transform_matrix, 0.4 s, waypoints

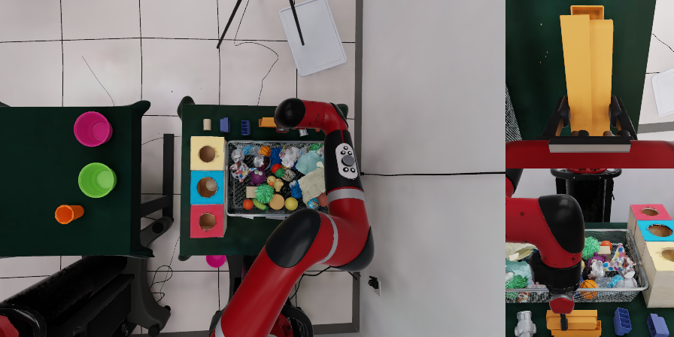R 833 -88 65, 9 0 -100, 99 -5 9, 35. Camera 628 50 1036, 1 -2 -100, -2 -100 2
matrix: 0.052 0.994 0.093 0.833 0.999 -0.052 -0.003 -0.088 0.002 0.093 -0.996 0.065; gripper: 0.035

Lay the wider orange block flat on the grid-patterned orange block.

matrix: 0.043 0.994 0.100 0.835 0.999 -0.043 -0.001 -0.084 0.003 0.100 -0.995 0.061; gripper: 0.046
